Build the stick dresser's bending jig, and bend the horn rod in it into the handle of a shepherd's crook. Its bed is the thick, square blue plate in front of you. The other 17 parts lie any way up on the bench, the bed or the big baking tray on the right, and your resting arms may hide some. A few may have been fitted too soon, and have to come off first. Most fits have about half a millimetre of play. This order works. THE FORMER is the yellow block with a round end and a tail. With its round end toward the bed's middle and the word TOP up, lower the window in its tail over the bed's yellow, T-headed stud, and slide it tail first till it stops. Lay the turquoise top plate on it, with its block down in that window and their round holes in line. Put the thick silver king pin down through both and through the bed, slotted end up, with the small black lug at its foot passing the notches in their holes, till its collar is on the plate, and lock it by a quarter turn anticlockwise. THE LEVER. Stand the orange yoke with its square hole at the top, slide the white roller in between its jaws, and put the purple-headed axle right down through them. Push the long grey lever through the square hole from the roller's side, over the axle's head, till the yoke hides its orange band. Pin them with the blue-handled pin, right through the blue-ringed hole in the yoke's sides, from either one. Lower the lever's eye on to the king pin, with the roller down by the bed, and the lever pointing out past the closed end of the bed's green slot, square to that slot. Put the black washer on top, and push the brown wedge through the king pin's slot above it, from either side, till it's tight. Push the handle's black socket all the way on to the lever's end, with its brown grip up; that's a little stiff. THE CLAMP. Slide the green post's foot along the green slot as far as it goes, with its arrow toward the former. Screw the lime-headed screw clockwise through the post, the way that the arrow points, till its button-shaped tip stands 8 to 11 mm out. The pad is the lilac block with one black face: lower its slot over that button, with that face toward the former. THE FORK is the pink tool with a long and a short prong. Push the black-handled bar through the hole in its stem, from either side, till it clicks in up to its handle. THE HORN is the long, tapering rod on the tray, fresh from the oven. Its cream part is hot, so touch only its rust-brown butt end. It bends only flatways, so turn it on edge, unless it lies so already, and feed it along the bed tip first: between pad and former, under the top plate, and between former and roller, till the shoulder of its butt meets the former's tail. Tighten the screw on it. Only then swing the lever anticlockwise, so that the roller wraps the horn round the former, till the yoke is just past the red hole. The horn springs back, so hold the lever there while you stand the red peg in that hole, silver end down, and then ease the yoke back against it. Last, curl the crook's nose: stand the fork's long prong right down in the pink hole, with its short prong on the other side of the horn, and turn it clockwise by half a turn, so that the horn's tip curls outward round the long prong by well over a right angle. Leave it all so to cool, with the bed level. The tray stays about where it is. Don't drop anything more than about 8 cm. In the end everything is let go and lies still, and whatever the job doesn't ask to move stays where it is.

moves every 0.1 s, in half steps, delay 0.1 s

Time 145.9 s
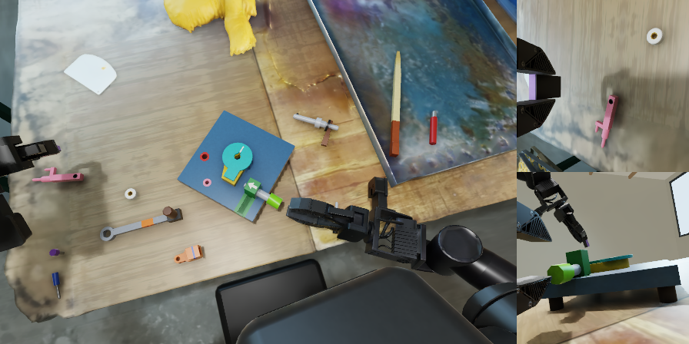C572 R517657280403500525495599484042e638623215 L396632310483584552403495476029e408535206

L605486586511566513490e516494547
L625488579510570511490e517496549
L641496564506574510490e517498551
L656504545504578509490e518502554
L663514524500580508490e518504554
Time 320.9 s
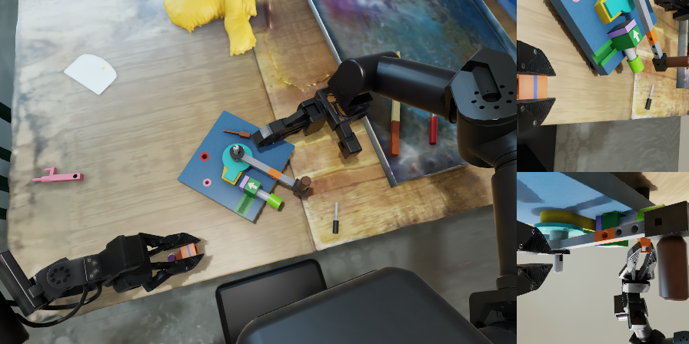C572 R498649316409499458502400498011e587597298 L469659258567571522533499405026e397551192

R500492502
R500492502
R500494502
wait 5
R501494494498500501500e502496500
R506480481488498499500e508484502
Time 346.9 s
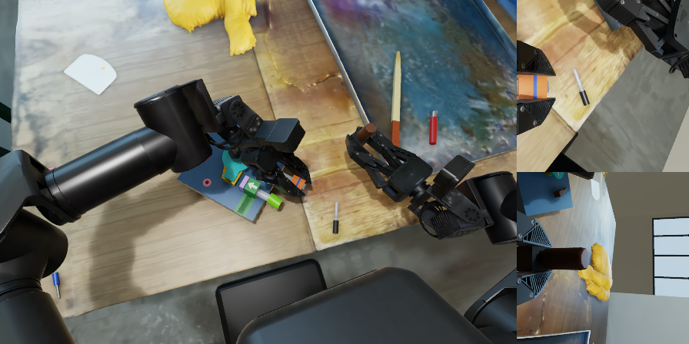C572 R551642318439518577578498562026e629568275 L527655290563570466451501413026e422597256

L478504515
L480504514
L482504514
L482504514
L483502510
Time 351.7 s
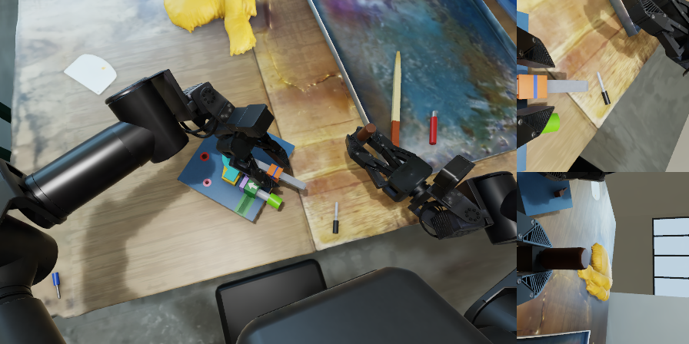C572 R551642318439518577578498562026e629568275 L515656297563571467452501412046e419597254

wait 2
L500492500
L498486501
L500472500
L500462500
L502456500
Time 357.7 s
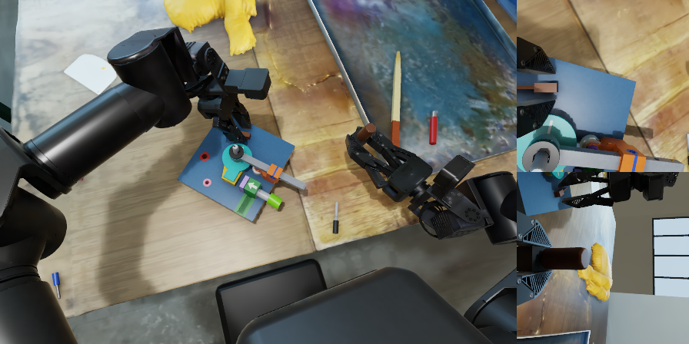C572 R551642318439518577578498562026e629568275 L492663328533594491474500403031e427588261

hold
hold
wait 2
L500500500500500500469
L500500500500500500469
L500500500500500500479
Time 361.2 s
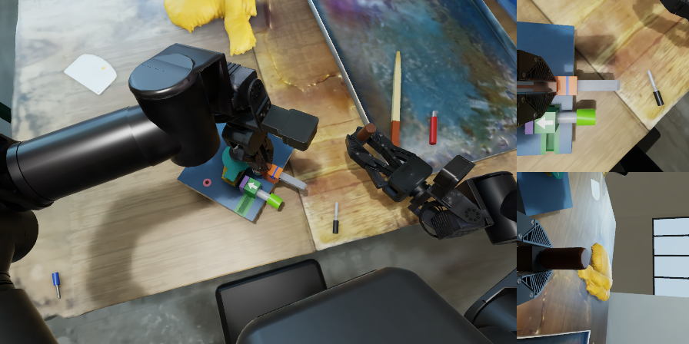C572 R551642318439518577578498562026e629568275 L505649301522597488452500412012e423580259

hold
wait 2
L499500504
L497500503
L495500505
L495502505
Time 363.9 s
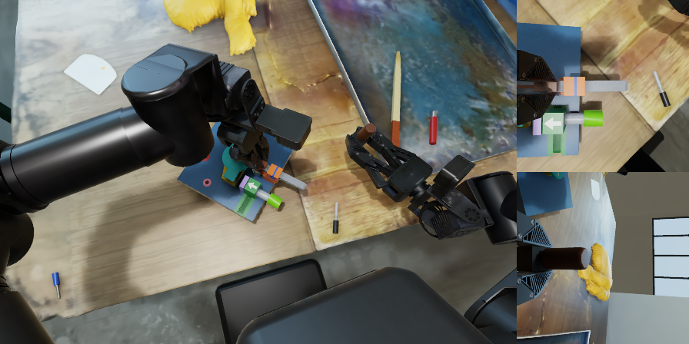C572 R551642318439518577578498562026e629568275 L502650304522597489452501412012e421581258

L496500501
L493500503
L493500503
L493500503
L495500503
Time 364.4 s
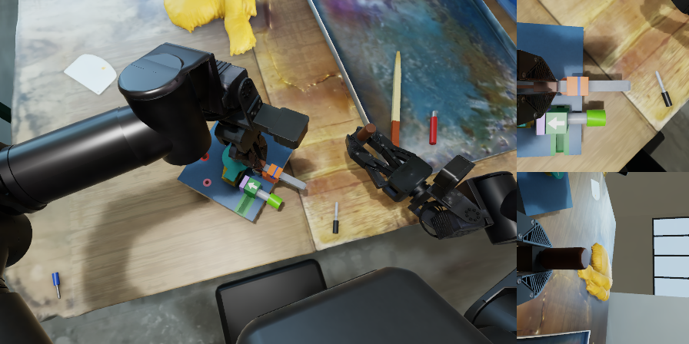C572 R551642318439518577578498562026e629568275 L501650304522597489452501412012e421581257

L495500503
L495500503
L493498503
L493498503
L495500503
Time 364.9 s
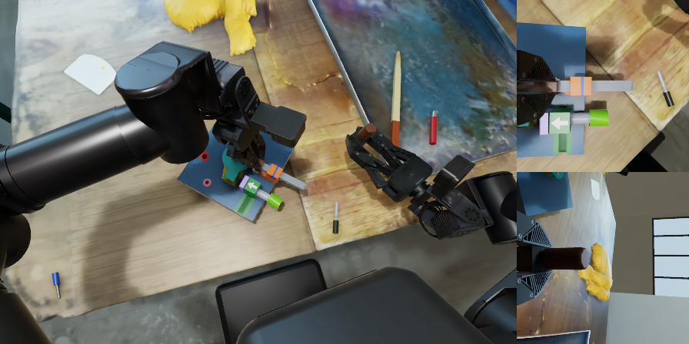C572 R551642318439518577578498562026e629568275 L500649305522597489452501412012e421581257

L495500503
L496500501
L496500501
L495500503
L493500503
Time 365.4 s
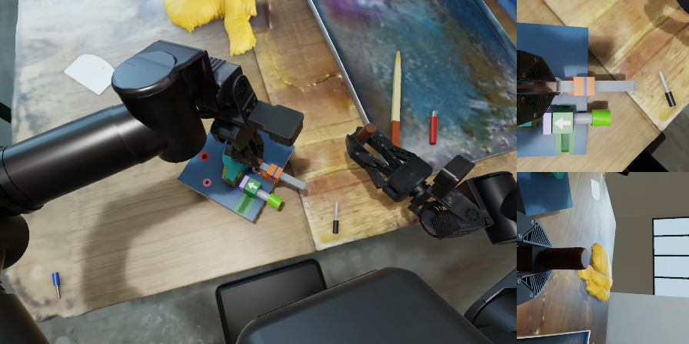C572 R551642318439518577578498562026e629568275 L499649305522597489452501412012e420581257

L493500503
L493500503
L496500501
L496500501
L495500503
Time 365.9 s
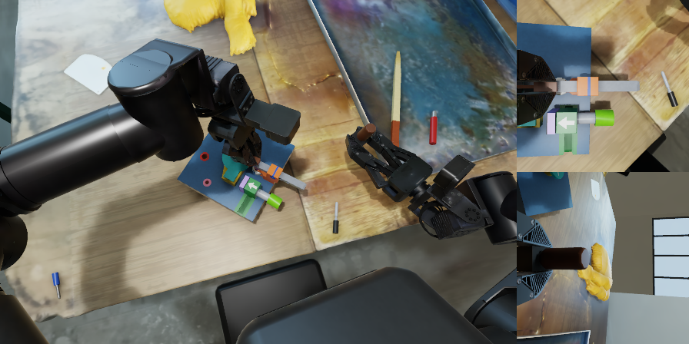C572 R551642318439518577578498562026e629568275 L498649306522597489452501412012e420581256

L493500503
L493500503
L493500503
L495500503
L495500503
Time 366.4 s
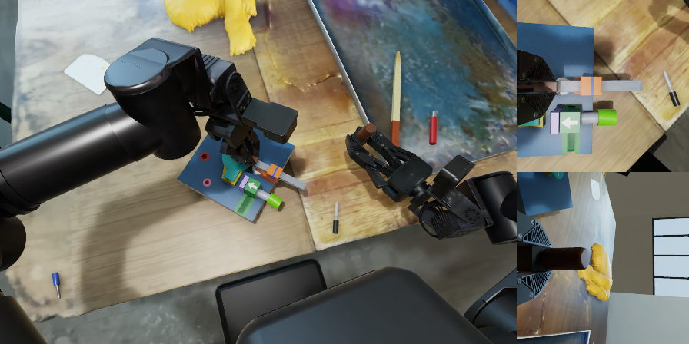C572 R551642318439518577578498562026e629568275 L497649306522597489452501412012e419581256

L495500503
L493500503
L493500503
L493500503
L495500503
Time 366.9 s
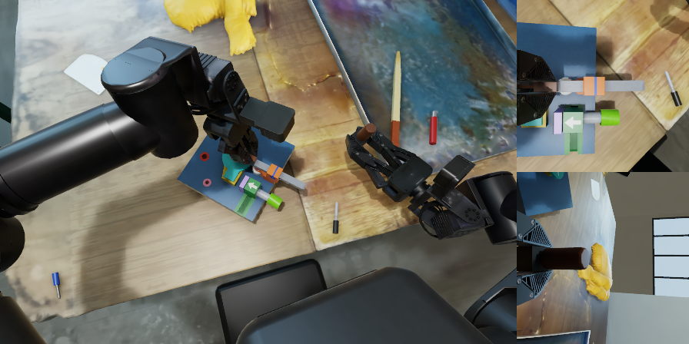C572 R551642318439518577578498562026e629568275 L496649307522597489452501412012e419581256

L495500503
L493500503
L493500503
L493500504
L490500506
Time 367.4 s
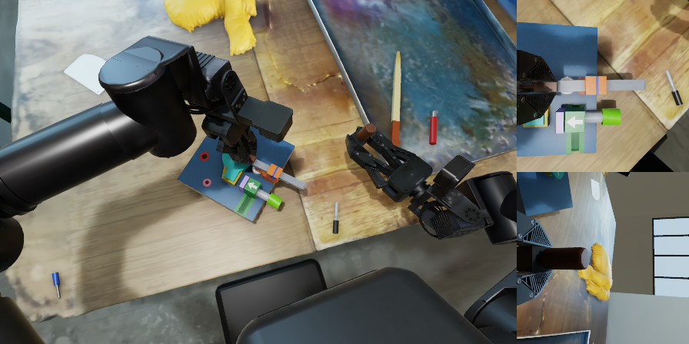C572 R551642318439518577578498562026e629568275 L496649307522597489452501412012e419581256

L490500506
L490500506
L500500500500500500490
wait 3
L498500501
L495500503
L493500503
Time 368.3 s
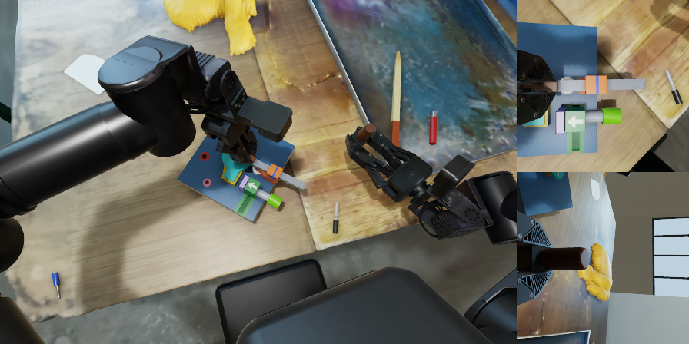C572 R551642318439518577578498562026e629568275 L496649307522597489451501413012e419581256

L493500504
L490500506
L490500506
L488500507
L488500507
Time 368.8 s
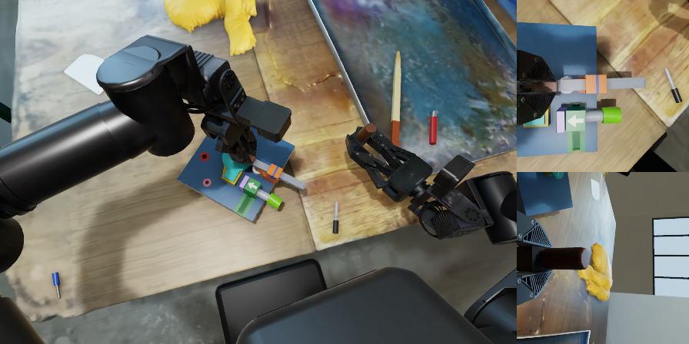C572 R551642318439518577578498562026e629568275 L496649307523597488450501413012e419581255

L488500507
L488500507
L488500507
L488500507
L488500507
L488500507
L488500507
L488500507
L488500507500496502522
L488500507500496502522
L492500506500498500519
L500500500500500500507
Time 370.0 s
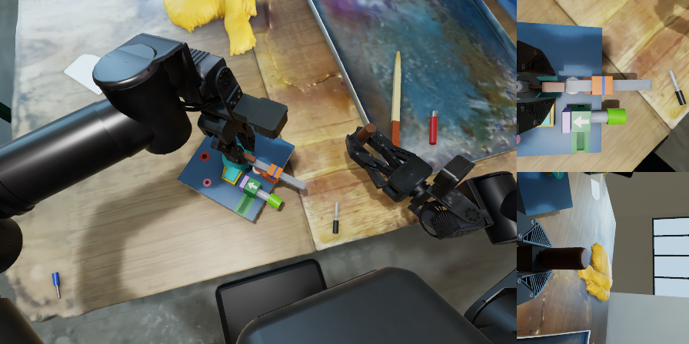C572 R551642318439518577578498562026e629568275 L494649308522597489451501413031e418581255

hold
hold
hold
hold
L507492496500502498500
L512484491500504498500
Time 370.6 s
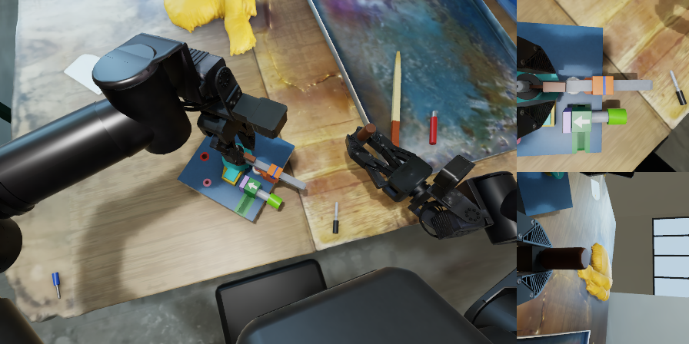C572 R551642318439518577578498562026e629568275 L494649308522597489451501413032e418580255

L510470494
L504460499
L501470502
L501488502
hold
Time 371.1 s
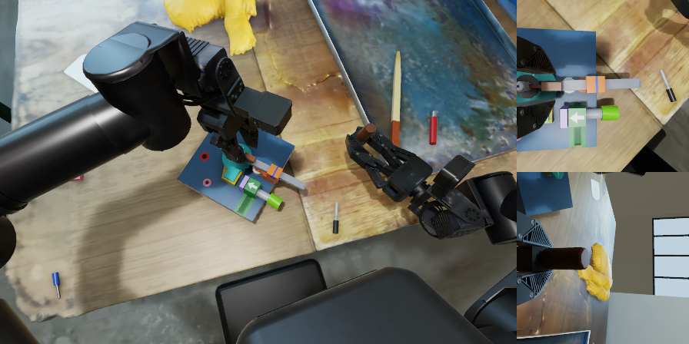C572 R551642318439518577578498562026e629568275 L495643307523597489450502413032e419576255

hold
L500476502e504478501
L497424503496500499500e509428496
L494378507e515388489
L491384514e516400485
L493438513e509448490
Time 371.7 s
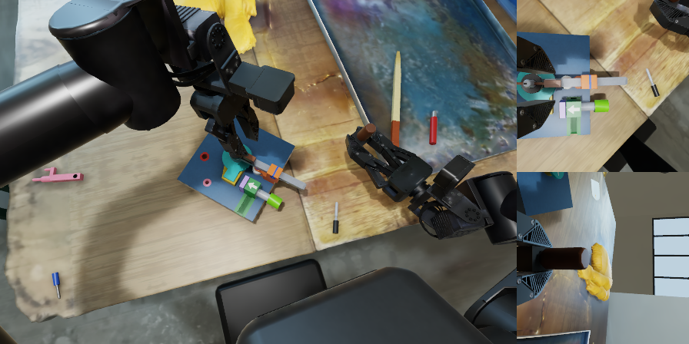C572 R551642318439518577578498562026e629568275 L495626307524596486450500413032e420566254

L497484505
hold
hold
hold
L500502500499498498500e498504500
L500504498496496493500e492512498
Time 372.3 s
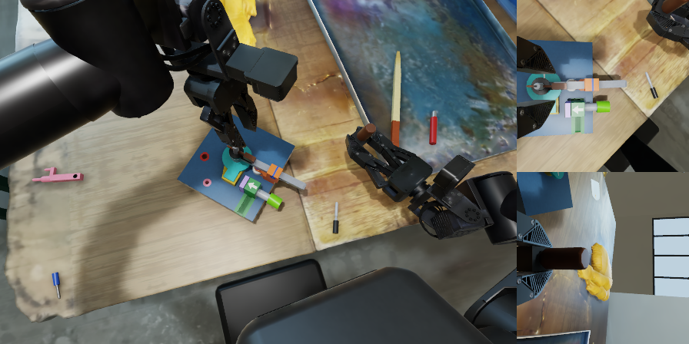C572 R551642318439518577578498562026e629568275 L495624307523596487450500413032e420562253

L500510498493490486500e481524494
L500514498489484477500e472538489
L497520495484480472500e463550483
L491524494481474467500e456562475
L484528496480468462500e450570466
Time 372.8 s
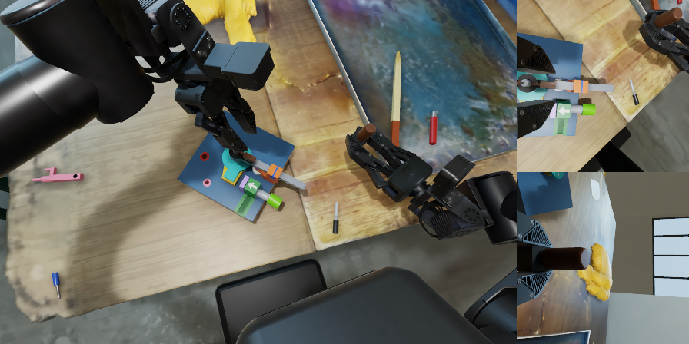C572 R551642318439518577578498562026e629568275 L495627306544588482463500407032e413571249

L474532498477462460500e447578453
L461538499473456459500e446580442
L445544499469450458500e447580428
L427552497468444462500e448578414
L408562497465440465500e451570400
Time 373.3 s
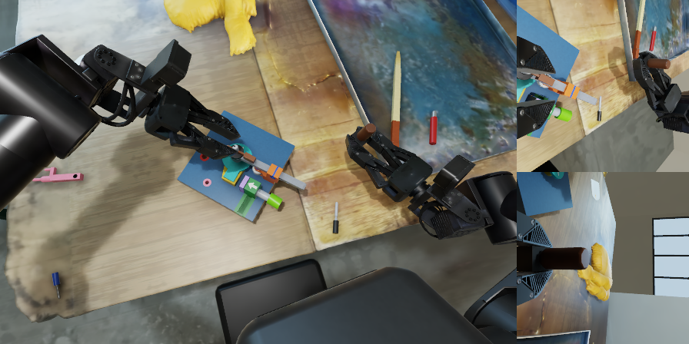C572 R551642318439518577578498562026e629568275 L486634307578562490500485401032e401587234

L392570487464436469500e456556389
L372580478461432474500e463542378
L354588464459432480500e468522371
L343594449458430486500e477502371
L332594430456430494500e482480373
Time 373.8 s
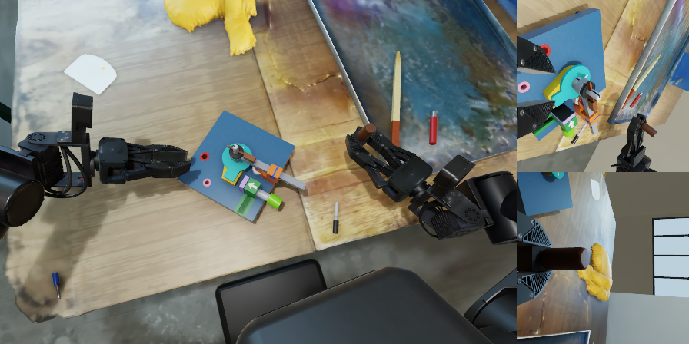C572 R551642318439518577578498562026e629568275 L455652302586545524546451426032e393595207

L328590411456434502500e489456380
L328582394455438508500e497434397
L332568385454442514500e503418415
L338546384457448519500e509404434
L352532379456454523500e513388460
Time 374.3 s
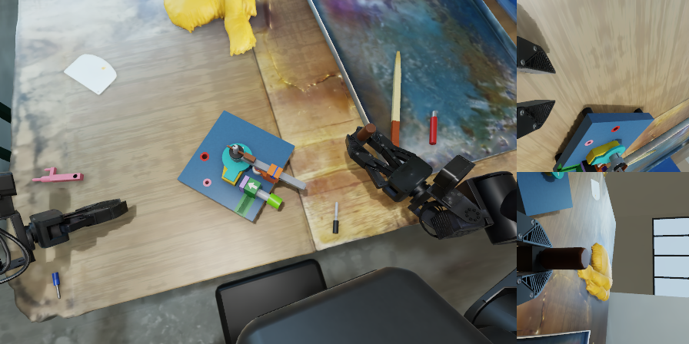C572 R551642318439518577578498562026e629568275 L413667280563562546576437481032e392580184

L366530370451460526500e518382486
L380512380452468530500e522382509
L402498399454476528500e525390533
L421488416457482527500e527398551
L436486432459488527500e529410568
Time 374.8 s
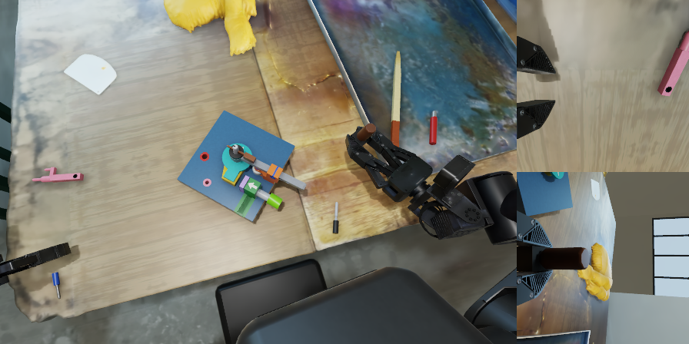C572 R551642318439518577578498562026e629568275 L386669254534589531587458526032e397555186

L451486445461492526500e531422579
L468488460462496524500e533436588
L484492470464500520500e532452590
L494496482469504517500e532464590
L503502486472506516500e531476585
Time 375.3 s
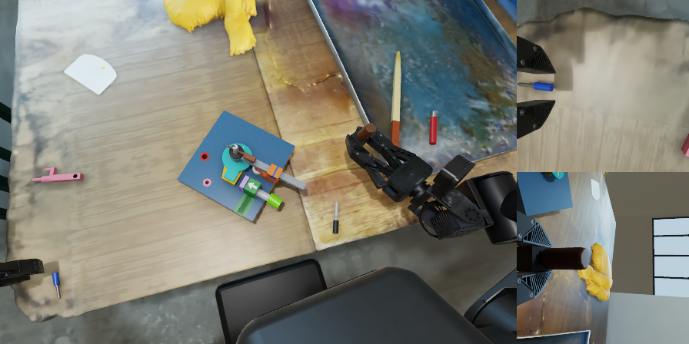C572 R551642318439518577578498562026e629568275 L379666246515599504591485538032e404540204

L509506490474506513500e527486578
L512508493477506509500e523494567
L512508494482506508500e520498554
L509506498488504506500e515500541
L507504497493502503500e509500525
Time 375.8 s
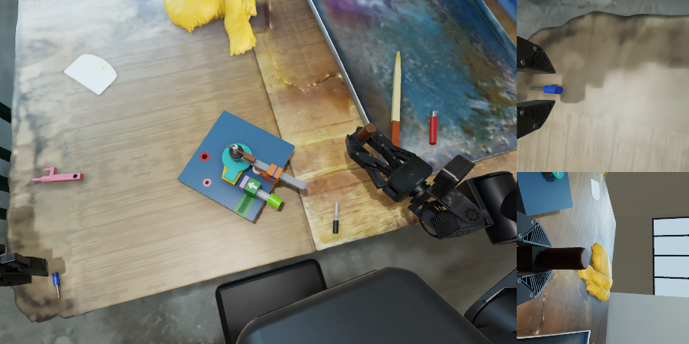C572 R551642318439518577578498562026e629568275 L381667245507599487593498536032e410537218

Le504502511
hold
hold
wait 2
L502506499500502500506
L505512495502504500506
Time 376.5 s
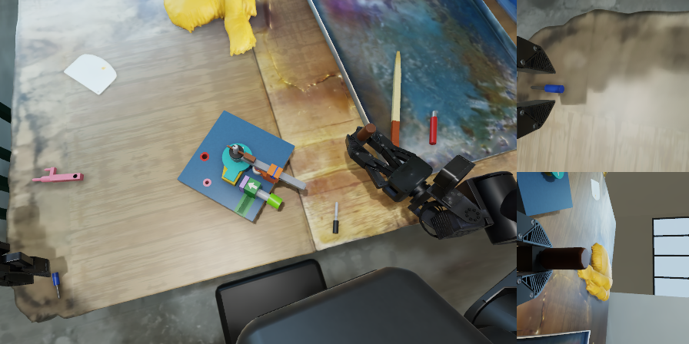C572 R551642318439518577578498562026e629568275 L382667244506599486593499535033e411537220

L505510495502504500505
L505510495502504500500
L501510496
L504510493502502500500
L501510496
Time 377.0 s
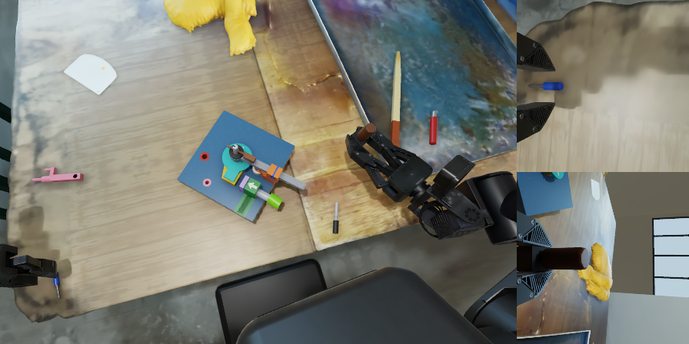C572 R551642318439518577578498562026e629568275 L383670243505599487595500532037e410537219

L500510498
L499510498
L499510498
L499510498
L499510498
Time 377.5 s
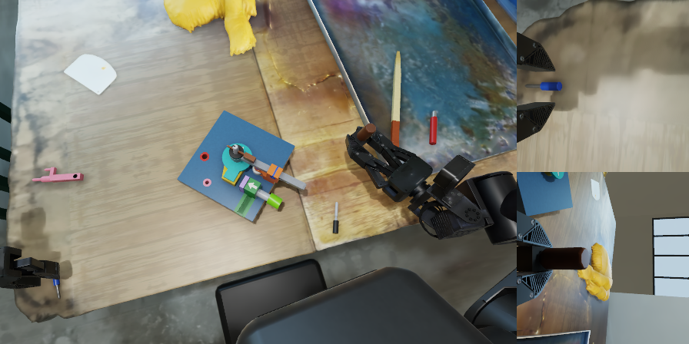C572 R551642318439518577578498562026e629568275 L383672243505599488595499532037e409538219

L500508500
L500508500
L500506500
L498506500
L498506500
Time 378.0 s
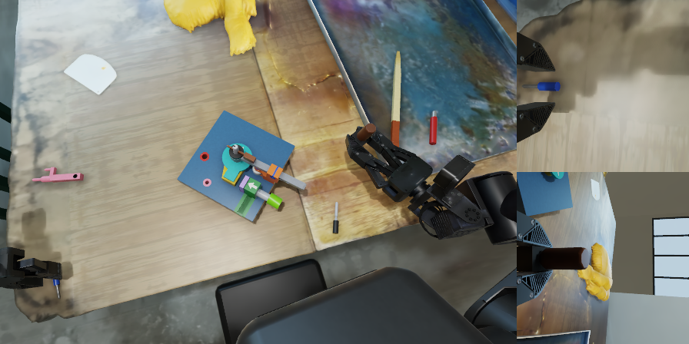C572 R551642318439518577578498562026e629568275 L383674243505599488595499532037e408539219

L498506500
L498506500
L498506500
L498506500
L498506500
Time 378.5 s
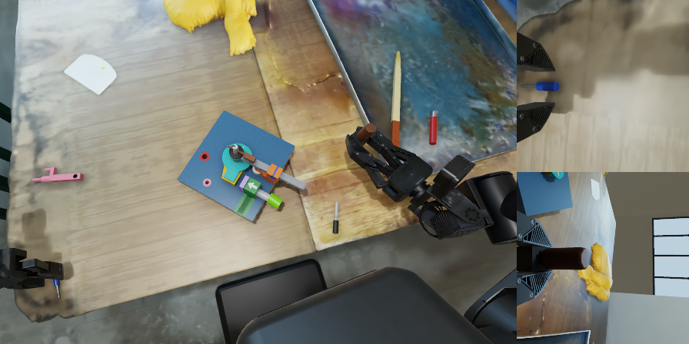C572 R551642318439518577578498562026e629568275 L383675242505599488595499532037e408540219

L498506500
L498506500
L498506501
L498504501
hold
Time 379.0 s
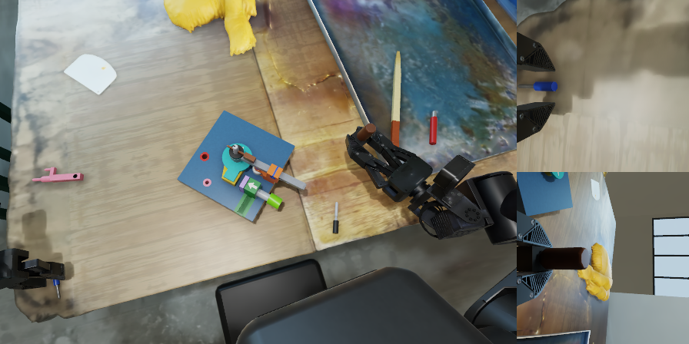C572 R551642318439518577578498562026e629568275 L383676242505599487595499532037e407540219

hold
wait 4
L500500500500500500463
L500500500500500500463
L500500500500500500472
L500500500500500500490
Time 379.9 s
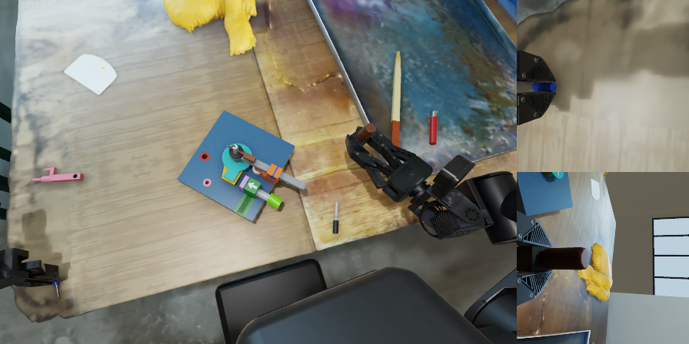C572 R551642318439518577578498562026e629568275 L383676242505599488595499532011e408540219

L500500500500500500490
L500500500500500500490
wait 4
L500492500
L500484500
L500462500
L500446498
L498436501
L498436501
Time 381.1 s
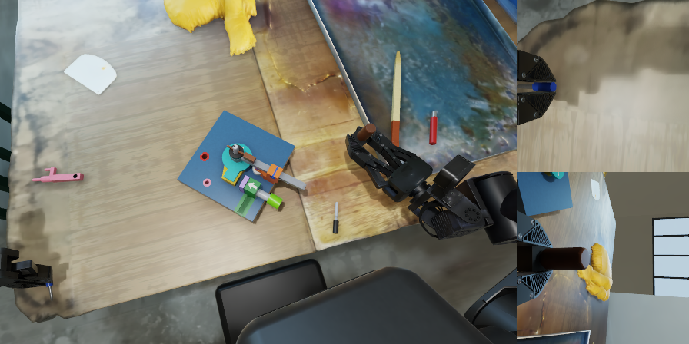C572 R551642318439518577578498562026e629568275 L383667242505599487595499532011e411535217

L497436503
L498436501
L498436501
L498436501
L498462501
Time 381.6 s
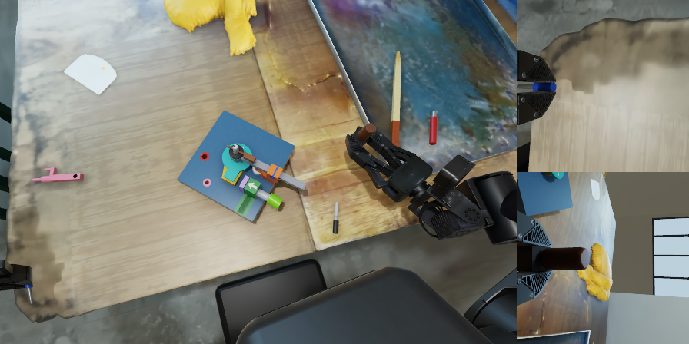C572 R551642318439518577578498562026e629568276 L384652242505599487595499532011e416528214

L496486501
L500498498
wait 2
R468520470497486497490e491510510
R403562395494452490490e474534533
R363592328491428488490e462556547
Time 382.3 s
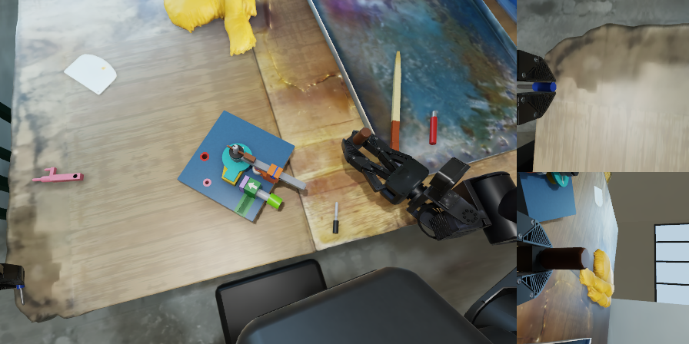C572 R542647309428521566567497574026e628570277 L383650242505599488595500532011e418526213

R394580346490440489490e467554537
R454538424495472497490e484528517
R488508481498494500490
hold
hold
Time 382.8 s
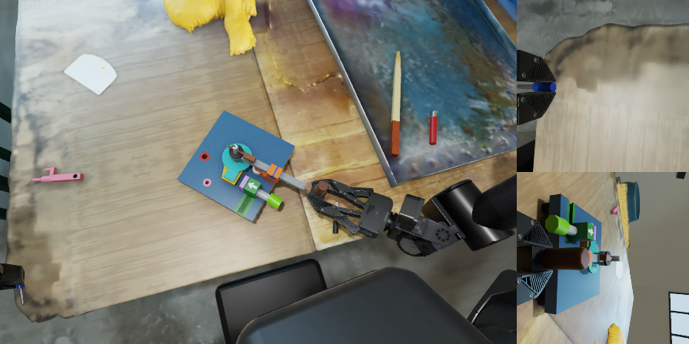C572 R529657290415527545546498589026e623577283 L383650242505599488595500532011e418526213

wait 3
R498500501
R496500501
R494500501
R494500501
R496500501
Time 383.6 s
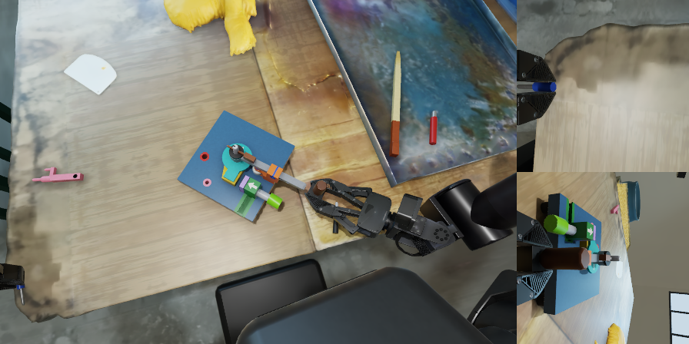C572 R528657291415527545546497589026e623577283 L383650242505599488595500532011e418526213

R496500501
R494500501
R494500501
R494500501
R494502501
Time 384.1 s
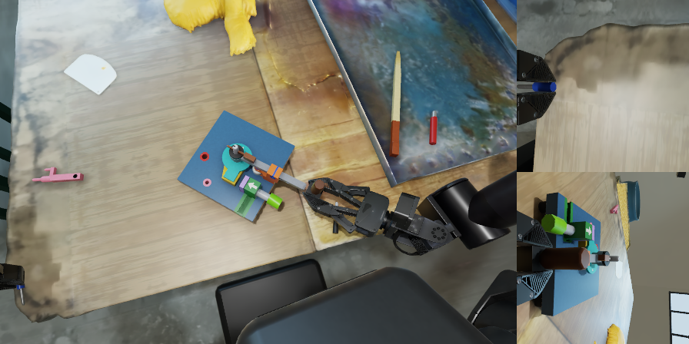C572 R527657291415527545546497589026e622577284 L383650242505599488595500532011e418526213

R496500501
hold
hold
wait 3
R500498498502500500490
hold
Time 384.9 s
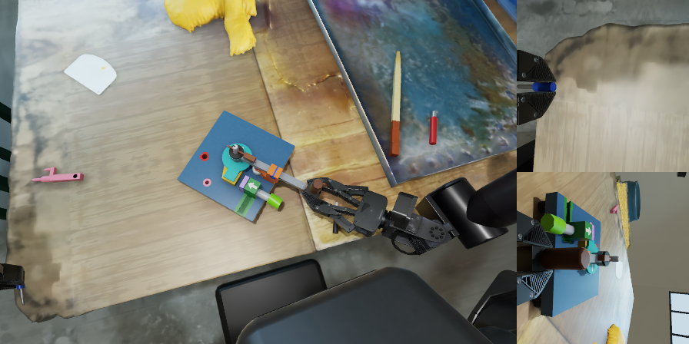C572 R527657291415527545546497589026e622578284 L383650242505599488595500532011e418526213

hold
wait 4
R498500501
R496500501
R495500503
R495500503
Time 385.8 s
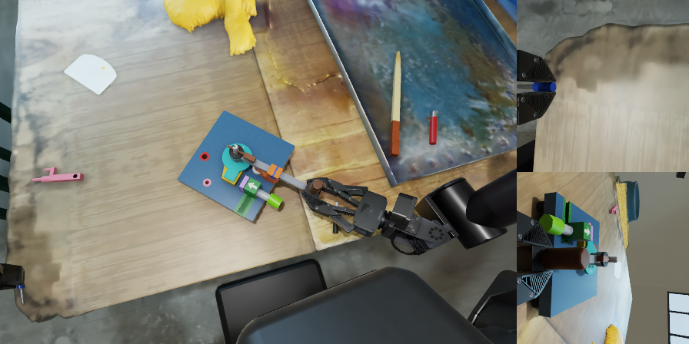C572 R526657291415527545546497589026e622578284 L383650242505599488595500532011e418526213

R495500503
R496500501
R496502501
R495502503
R497502503
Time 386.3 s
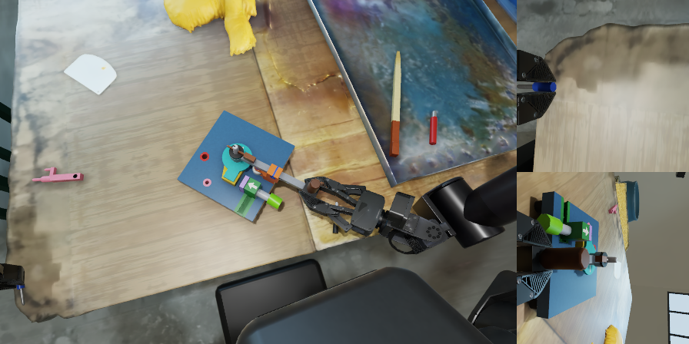C572 R525657292415527545546497589026e621578285 L383650242505599488595500532011e418526213

R497500503
R497502503
R495502503
R495502503
R497502503
